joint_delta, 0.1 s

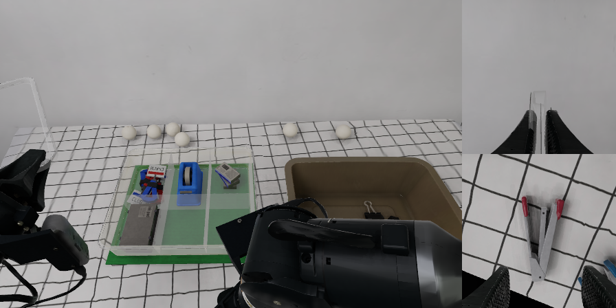R joints 71 95 -64 -8 58 49, 131 -4 114, 11 6 -99, 42 -91 -1, 44. L joints 5 40 -9 20 -29 70, 267 283 269, 100 -6 0, 0 0 -100, 6. Camera 13 18 546, 69 2 -73, 0 -100 -3

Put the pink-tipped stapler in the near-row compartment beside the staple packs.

R527501537490469561501 L500500500500500500494
